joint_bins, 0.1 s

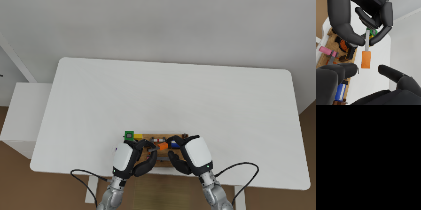R joints 19 -38 4 -32 -25 -7 -1, 311 -75 251, 48 71 -52, 64 12 76, 33, tips -11 87 192, -12 137 196, -17 98 120, -37 101 116, -58 103 121. L joints 14 28 -23 -28 31 -2 12, 310 -21 239, 50 -84 -21, 67 22 71, 6, tips -6 93 192, -6 115 196, 5 92 124, 26 97 121, 46 101 126. Camera -3 -30 1193, 45 0 -89, 0 -100 0

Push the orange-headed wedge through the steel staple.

126 130 131 129 126 131 128 104 128 128 128 128 128 128 128 128 128 128 128 128 128 128 128 128 128 128 128 128 128 128 0 128 128 128 128 128 128 128 128 128 128 128 128 128 128 128
